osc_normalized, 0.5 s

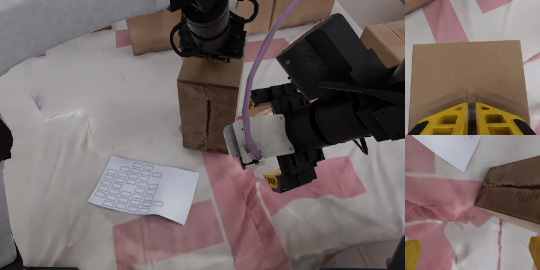R 184 -91 172, 35 43 -83, 83 27 49, 94. L 352 -22 219, 57 -12 -81, -20 -98 0, 6. Camera -89 -3 554, 60 1 -80, 1 -100 0

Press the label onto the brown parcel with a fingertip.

[0.000, 0.000, 0.000, 0.000, 0.000, 0.000, -1.00, -0.124, 0.065, 0.206, 0.041, 0.029, 0.007, -0.07]
